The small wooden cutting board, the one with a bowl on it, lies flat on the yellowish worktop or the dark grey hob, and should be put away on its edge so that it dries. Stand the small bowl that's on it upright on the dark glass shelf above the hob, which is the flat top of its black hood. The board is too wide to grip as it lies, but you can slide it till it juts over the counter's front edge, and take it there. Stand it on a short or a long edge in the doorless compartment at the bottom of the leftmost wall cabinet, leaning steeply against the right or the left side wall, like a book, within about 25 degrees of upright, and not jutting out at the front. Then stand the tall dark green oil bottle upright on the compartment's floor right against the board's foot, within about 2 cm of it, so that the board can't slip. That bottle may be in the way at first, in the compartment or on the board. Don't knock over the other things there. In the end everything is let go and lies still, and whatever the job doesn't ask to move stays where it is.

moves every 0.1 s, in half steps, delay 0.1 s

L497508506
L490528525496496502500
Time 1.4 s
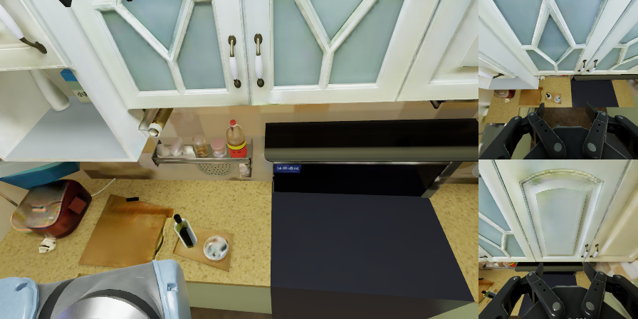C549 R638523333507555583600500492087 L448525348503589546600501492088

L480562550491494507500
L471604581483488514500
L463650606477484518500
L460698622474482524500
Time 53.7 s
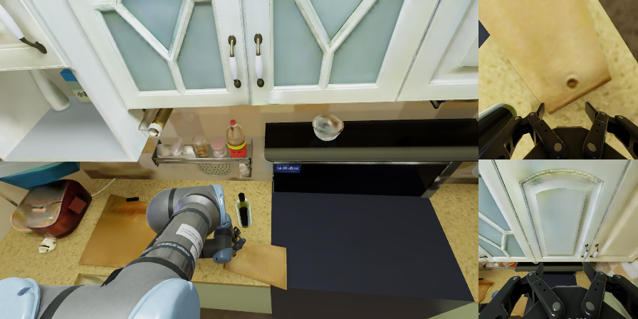C549 R638524333507555583600500492087 L450817377496600505428501430088

L526502540502542504500
L519514531502532504500
L512524519502522502500
L507528509500512502500
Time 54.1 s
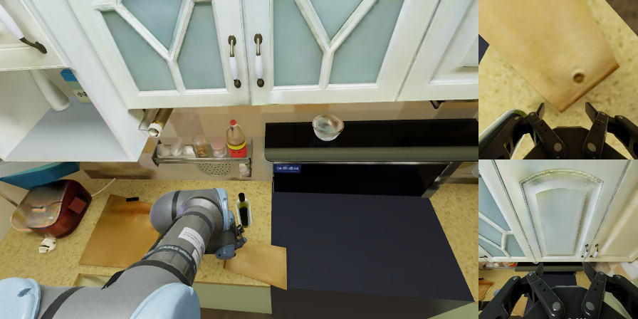C549 R638524333507555583600500492087 L453818382496600507418500443088

L504530502500506502500
L507522493
L509514487
L518508480
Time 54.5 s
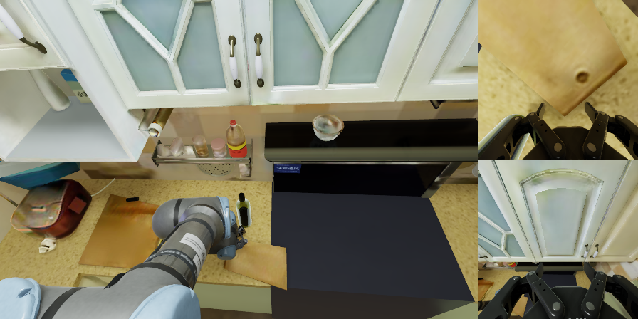C549 R638524333507555583600500492087 L454821382495600507415500447088

L526504474
L532502471
L535502469
L538500471
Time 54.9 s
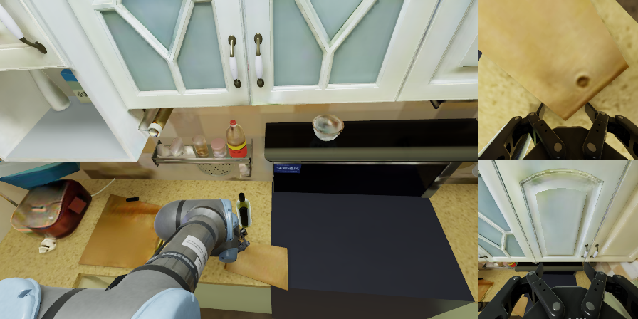C549 R638524333507555583600500492087 L456822379495600507415500447088

L532500479500498500500
L532500479
L534500477
L536498477
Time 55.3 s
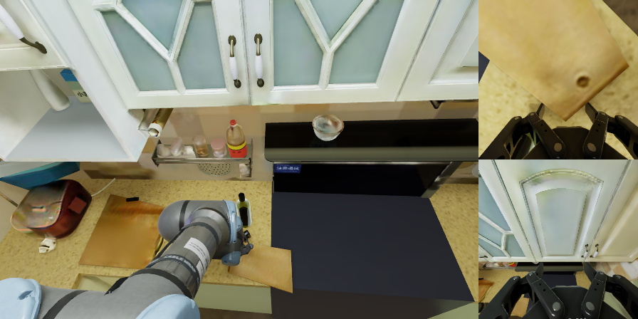C549 R638524333507555583600500492087 L461822376495600507416500446088

L538498475
L540498474500498500500
L532498479
L532498479
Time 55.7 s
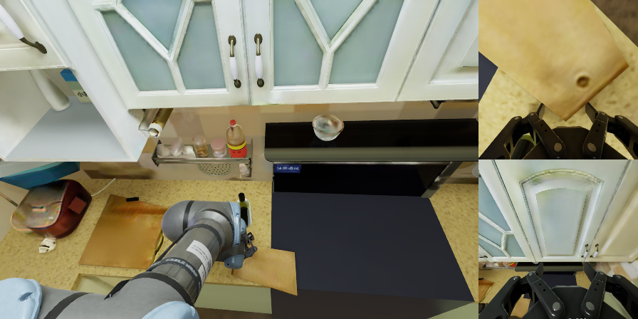C549 R638524333507555583600500492087 L465822373495600507416500446088

L532498477
L536498475500498500500
L538500475
L540500472500496500500
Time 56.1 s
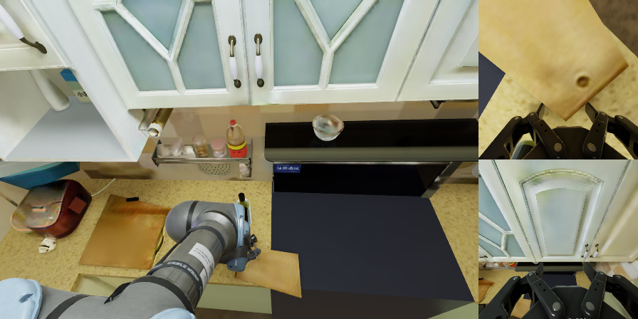C549 R638524333507555583600500492087 L469822370495600507416499445088

L532500479
L532498479
L532498479
L536498477
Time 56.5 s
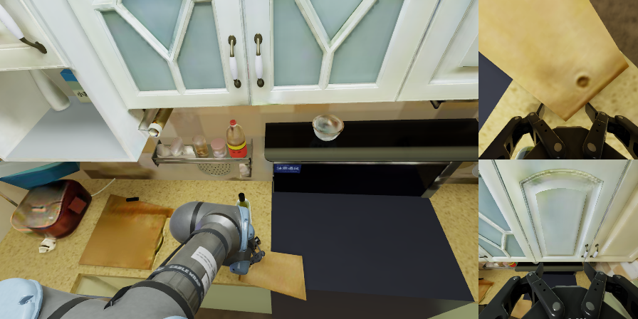C549 R638524333507555583600500492087 L473822367495600507417499444088

L538498475
L540498472502498500500
L532498479
L532500477
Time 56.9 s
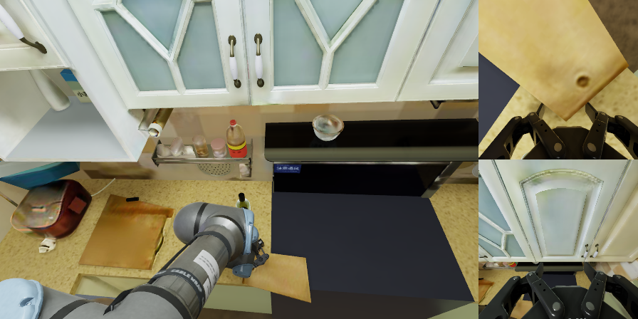C549 R638524333507555583600500492087 L477822364495600507417499444088

L532500477
L536500475500498500500
L538500473
L534500475500496500500
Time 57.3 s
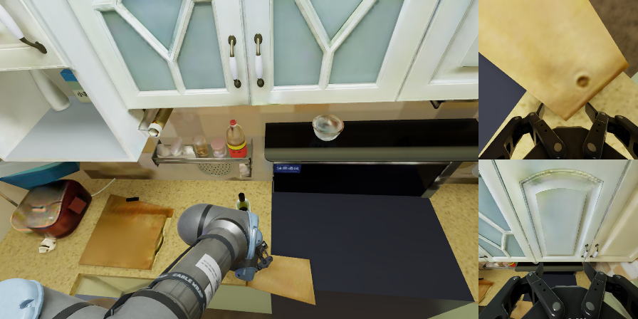C549 R638524333507555583600500492087 L481822361495600507418500443088

L534500475
L536498475
L538498473
L540498472500496500500
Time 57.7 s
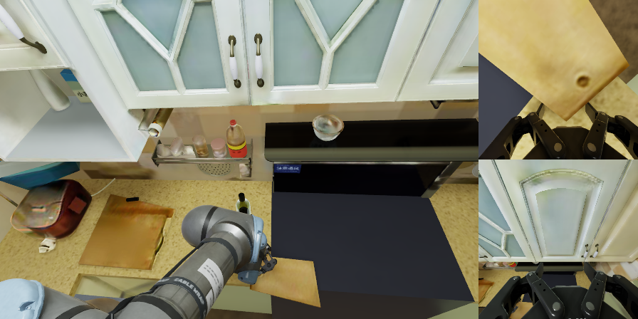C549 R638524333507555583600500492087 L485822357495600507418500442088

L536498475
L532500479
L530500479
L517496492
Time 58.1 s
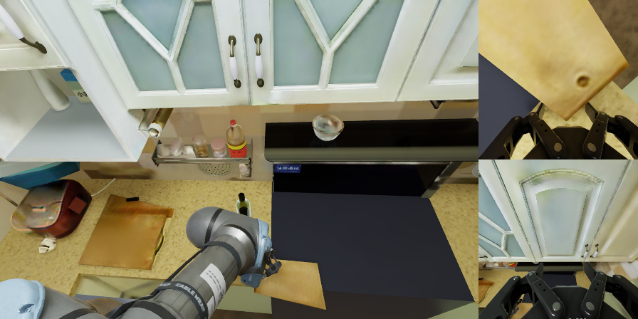C549 R638524333507555583600500492087 L490822354495600507419500441088

L506494503
L501494508
L497482510
L497472508
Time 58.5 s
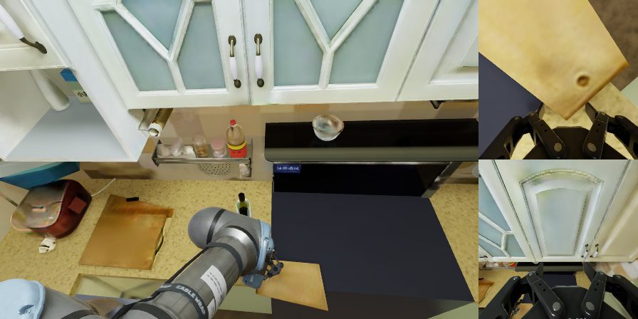C549 R638524333507555583600500492087 L491821354495600507419500441088

L497462508
L499454508
L499452506
L499458506
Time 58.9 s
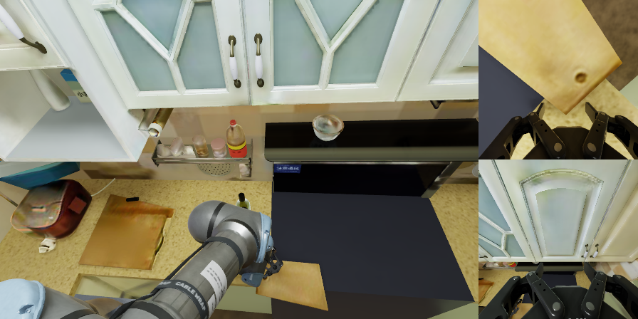C549 R638524333507555583600500492087 L490818354494600507419500441088

L500468504
L500480504
L500488504
L500494504
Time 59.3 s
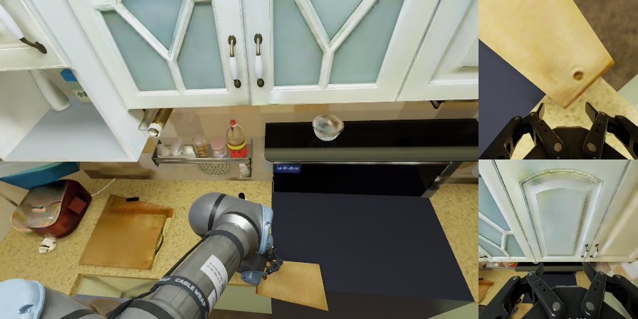C549 R638524333507555583600500492087 L490814354495600507419500441088

L500496504
L500498504
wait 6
L504498500498498498500
L513496489492492495500
L528490476481482490500
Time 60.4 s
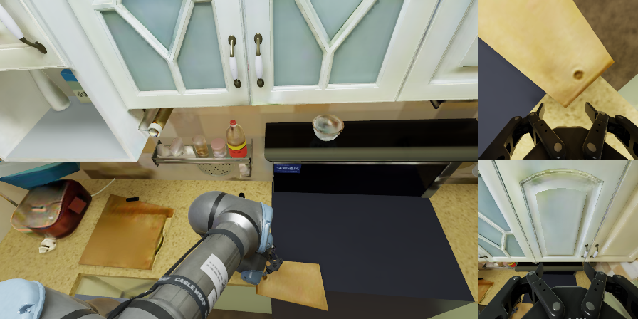C549 R638524333507555583600500492087 L491813355495600507419500441088

L544480454471468484500
L563466436456454480500
L579448419444438477500
L592424404432426476500
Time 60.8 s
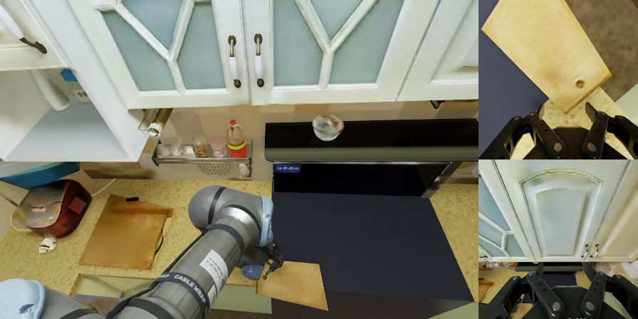C549 R638524333507555583600500492087 L495811351501600496427498432088

L603398393422414479500
L611370386412406483500
L615342386405400488500
L617320392399398495500
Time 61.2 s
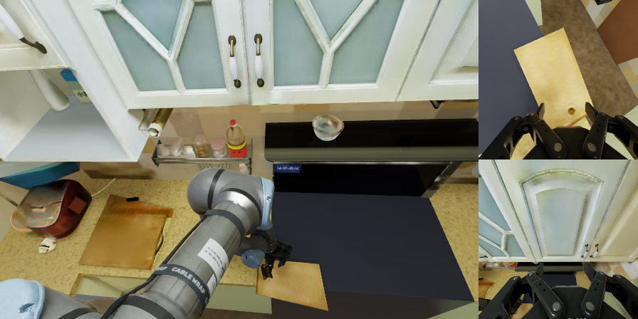C549 R638524333507555583600500492087 L508800339517593468452480415088

L614302402396398501500
L609294416396402507500
L601294433399408513500
L590304450405418514500
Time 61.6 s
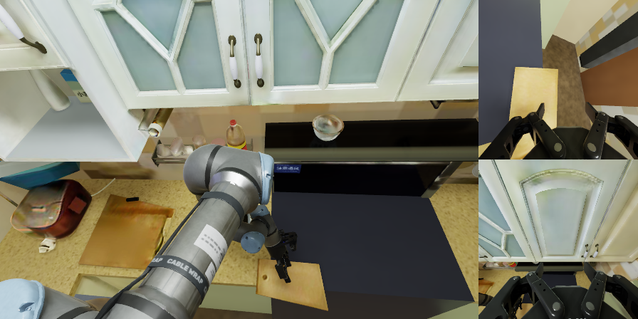C549 R638524333507555583600500492087 L521778326537574444488444418088

L577324465415428515500
L562354477429442514500
L545392484447458511500
L529430489466474507500
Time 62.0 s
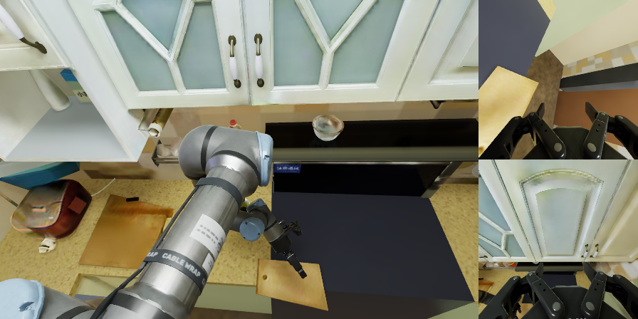C549 R638524333507555583600500492087 L531756322553554435514418444088

L516460495480486504500
L508480495490492503500
L504490498494496503500
L502496498
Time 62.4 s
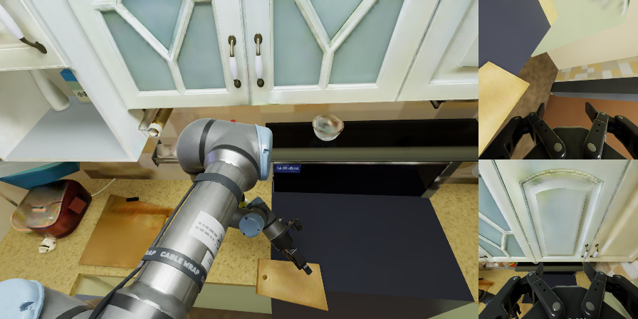C549 R638524333507555583600500492087 L534750321557548434520413454088

hold
hold
hold
hold
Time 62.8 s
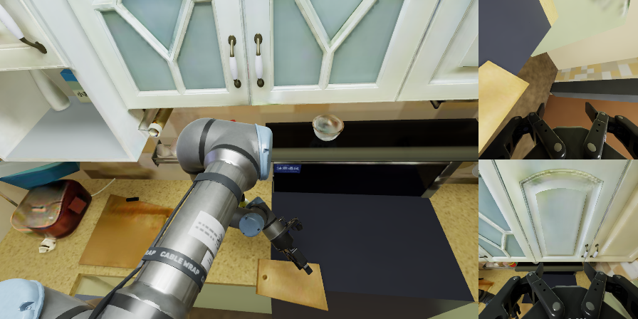C549 R638524333507555583600500492087 L534749321557548434521413455088

L501500492494498501500
L504498476482490504500
L510496455464478507500
L518496428441462513500
L524494408415448519500
L529494397392434527500
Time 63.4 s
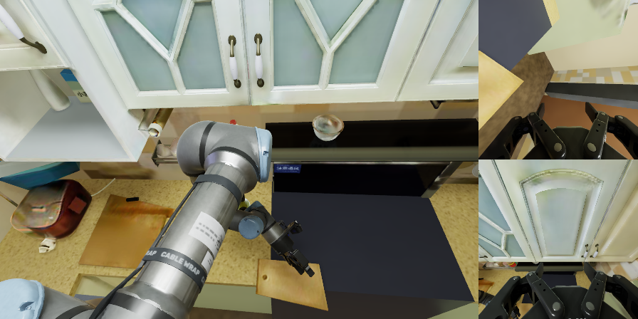C549 R638524333507555583600500492087 L536749316562541433526409469088

L531496395369424535500
L532502403351416541500
L527516415336410548500
L516536430324406551500
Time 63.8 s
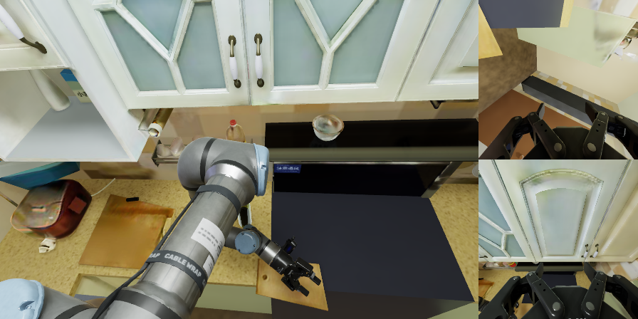C549 R638524333507555583600500492087 L540748304578516440539412527088

L503560444316406554500
L486586451314406554500
L468612455316408554500
L452632452324410551500
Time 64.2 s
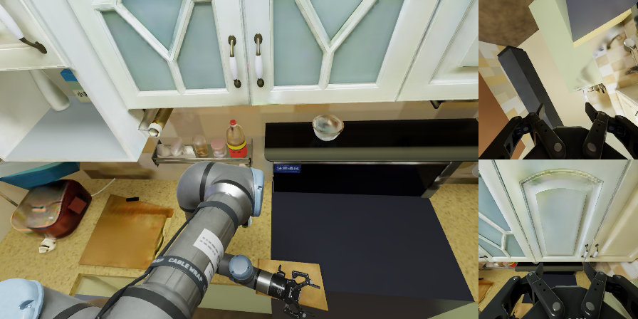C549 R638524333507555583600500492087 L541753297595500469529467590088

L437644447336416548500
L429646440353422543500
L426636438375432537500
L433616440398444531500
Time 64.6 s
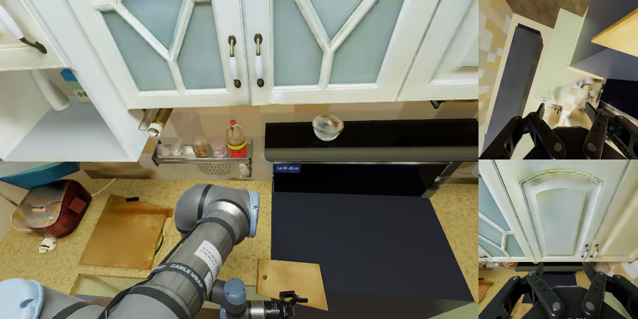C549 R638524333507555583600500492087 L535769291599511502494538592088

L446586450426458522500
L463556465453472516500
L476532478473484508500
L487518487486492505500
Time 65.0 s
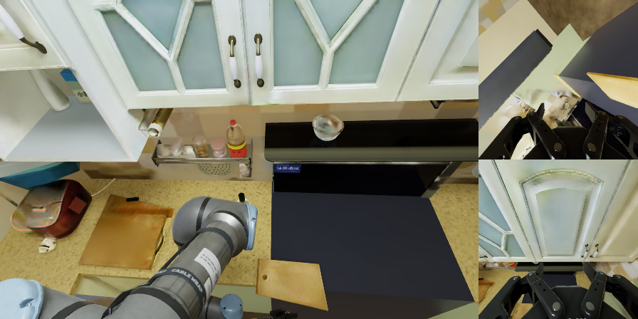C549 R638524333507555583600500492087 L528780286596524515472565571088

L493508489494496503500
L495504492
L497502494
L497502494
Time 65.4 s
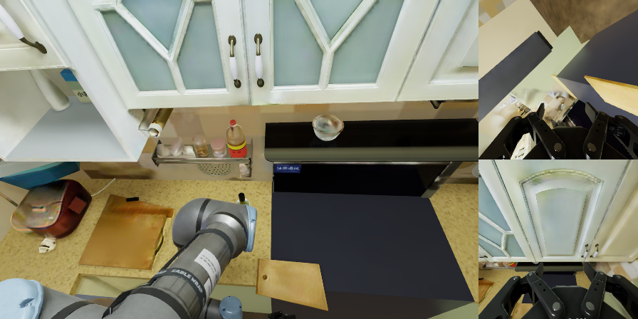C549 R638524333507555583600500492087 L527782285595526517469567568088

L499502494
L499502494
L500502496
L500500496
L500500496
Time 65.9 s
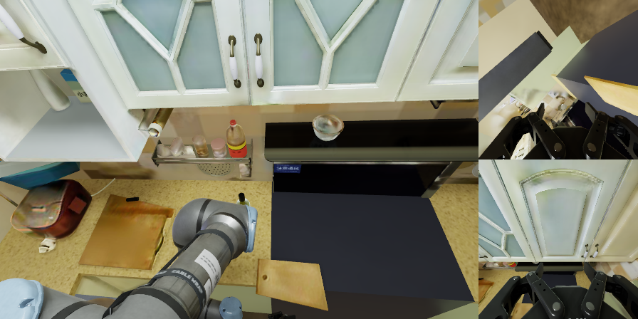C549 R638524333507555583600500492087 L527782285595526517469567568088

L500500496
L500500496
L500500496
L498504498498500500500
L496514502494496503500
L495530508488490505500
L492548519482482506500
L490566527475472508500
L485582535468464507500
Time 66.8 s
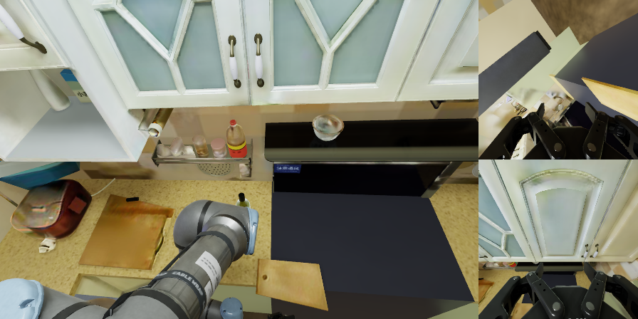C549 R638524333507555583600500492087 L527785286594529519466569564088

L480592544464456507500
L474596550460448503500
L469596555458440500500
L461592560457434494500
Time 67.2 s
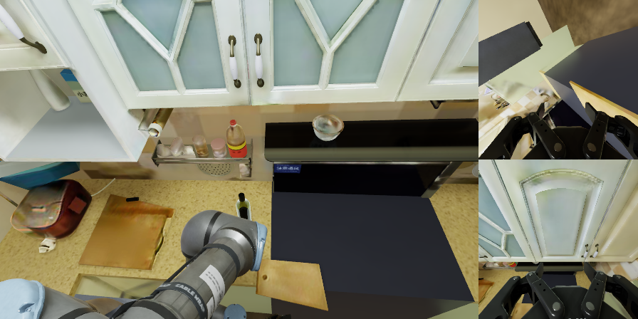C549 R638524333507555583600500492087 L525795291588535531454576546088

L455586562459430487500
L451576562460428481500
L447566561462426475500
L443554557465428469500
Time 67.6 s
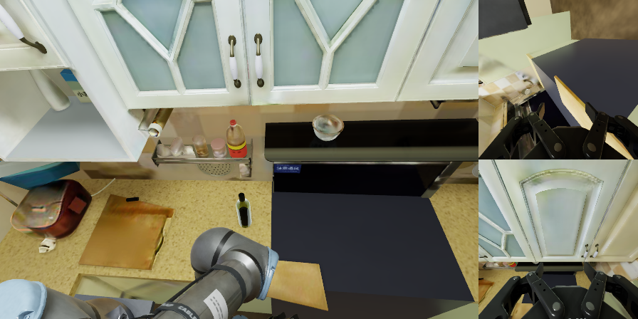C549 R638524333507555583600500492087 L520806298579539548448583518088

L440542551469430465500
L440532545472434460500
L441522539476438460500
L445516533481444462500
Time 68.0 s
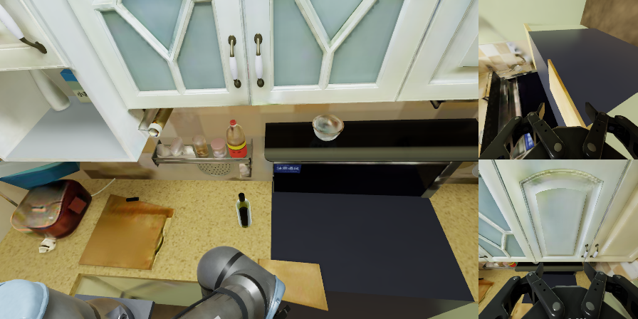C549 R638524333507555583600500492087 L513812305567537564459591491088

L452510526485452465500
L460506520489462469500
L469504513492474477500
L480502506495484484500
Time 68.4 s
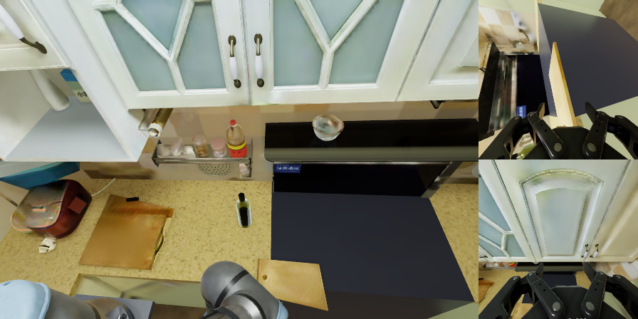C549 R638524333507555583600500492087 L507813308557532575476594478088

L488500503497490492500
L494500501498496496500
hold
hold
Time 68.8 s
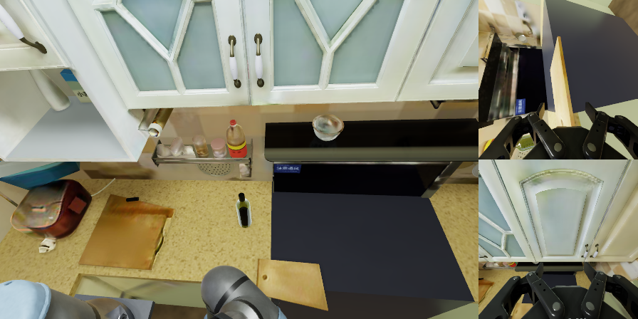C549 R638524333507555583600500492087 L505813309555531578482595475088

hold
hold
hold
hold
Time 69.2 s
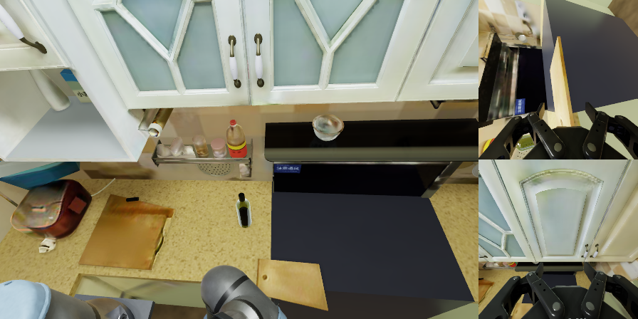C549 R638524333507555583600500492087 L505813309555531577482595475088

hold
L507504509502500500489
L512508519502500500489
L519512529502500500489
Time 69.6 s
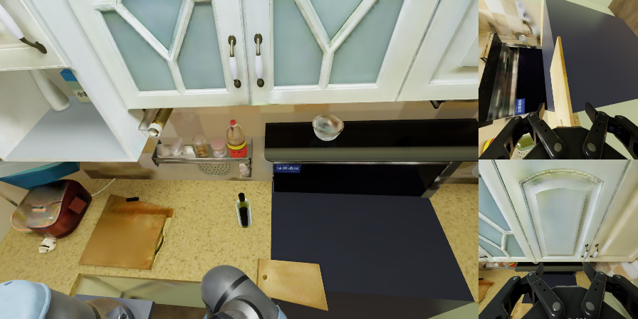C549 R638524333507555583600500492087 L505813309555531578482595475088

L519516531
L521518534
L521518532
L523518534498500500489
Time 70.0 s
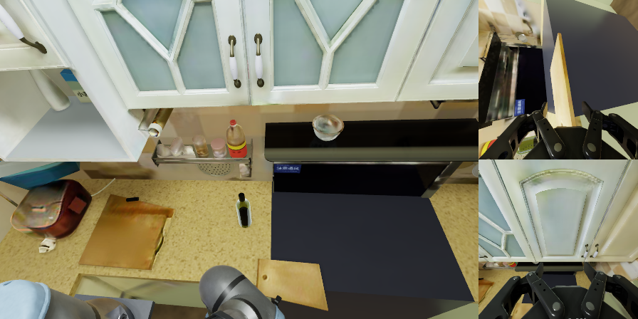C549 R638524333507555583600500492087 L508815313555530578482595475077

L523518534498498500489
L523518534498498500489
L523518536
L523518536
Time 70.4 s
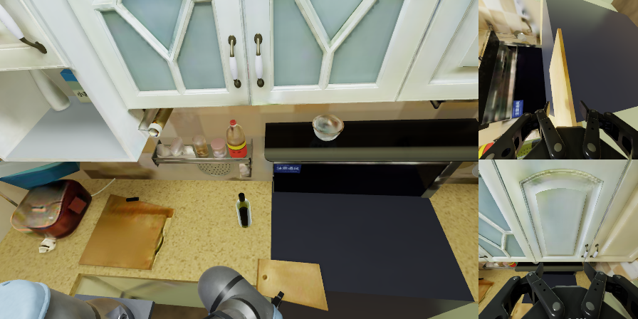C549 R638524333507555583600500492087 L511817318555531578482595475067

L521518534
L519516529
L516514525
L511510515500500502460
